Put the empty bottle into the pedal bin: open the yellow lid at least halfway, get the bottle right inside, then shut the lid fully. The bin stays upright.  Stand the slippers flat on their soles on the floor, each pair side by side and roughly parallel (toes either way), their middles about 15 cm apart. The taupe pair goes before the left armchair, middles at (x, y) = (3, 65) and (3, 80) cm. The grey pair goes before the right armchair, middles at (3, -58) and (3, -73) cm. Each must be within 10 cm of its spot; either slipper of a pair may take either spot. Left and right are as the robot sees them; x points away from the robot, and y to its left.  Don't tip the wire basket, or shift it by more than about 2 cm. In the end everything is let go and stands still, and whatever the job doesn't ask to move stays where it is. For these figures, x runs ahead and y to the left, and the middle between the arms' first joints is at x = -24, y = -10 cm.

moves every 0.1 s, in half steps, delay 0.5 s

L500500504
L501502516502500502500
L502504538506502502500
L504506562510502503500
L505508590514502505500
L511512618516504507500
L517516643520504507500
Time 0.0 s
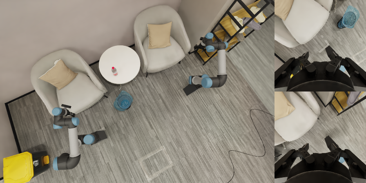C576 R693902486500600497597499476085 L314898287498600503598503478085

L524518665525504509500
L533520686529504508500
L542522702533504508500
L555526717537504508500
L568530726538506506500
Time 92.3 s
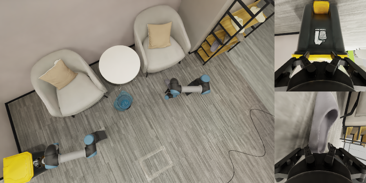C576 R659999416552559562536420547061 L165999132413542474529500404081

R498506504485500513500
R498506502483500513500
R498506502483500513500
R500506502485500513500
R500504502488500509500
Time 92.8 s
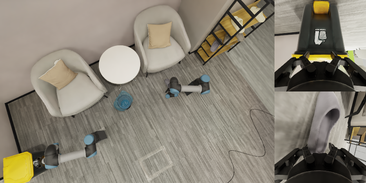C576 R659999416547567557541426554068 L165999132413542474529500404081

R502504502492500506500
R504504502
R506504500
R508502500
R508502500
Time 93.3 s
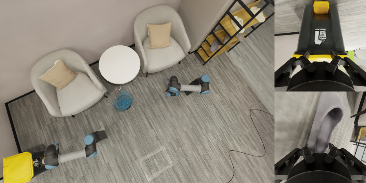C576 R658999417542575551546434560068 L165999132413542474529500404081

R508502500
R506502500
hold
hold
hold
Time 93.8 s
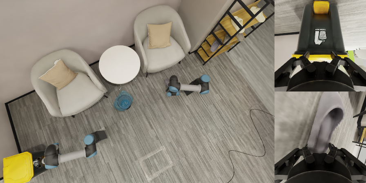C576 R657999417540578549548437561068 L165999132413542474529500404081

hold
hold
R498500500500500500517
R498500500500500500517
R498500500500500500517
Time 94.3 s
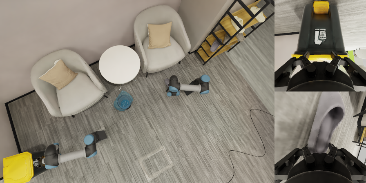C576 R658999417541577549547437561068 L165999132413542474529500404081

R498500500500500500517
R498500500500500500510
hold
hold
hold
hold
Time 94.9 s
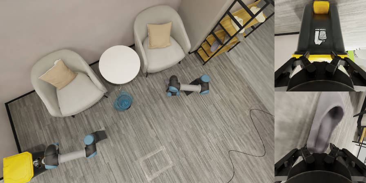C576 R658999417541577549547437561080 L165999132413542474529500404081

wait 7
R504500492498496502500
R509500485498490502500
R515500479496488504500
R519502477496486502500
R521504477494486502500
R521504477494486502500
R521504479494486502500
R521504481496488502500
